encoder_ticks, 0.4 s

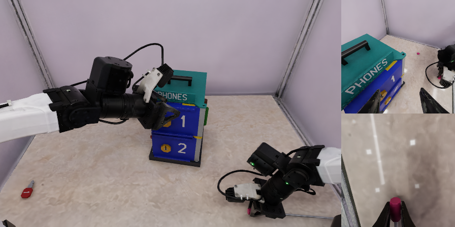R joints 45 71 31 -39 -9 -38, 127 -233 28, 1 25 -97, 99 -11 -2, 15. L joints -52 86 75 -13 7 3, 276 11 304, 46 -79 -41, -87 -50 -1, 59. Camera -174 19 664, 76 -2 -65, -2 -100 0
2563,2851,2400,1606,1943,1620,15,1455,3027,2907,1896,2123,2088,59

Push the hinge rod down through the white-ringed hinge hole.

2555,2794,2597,1450,1940,1615,0,1455,3027,2907,1896,2123,2088,60
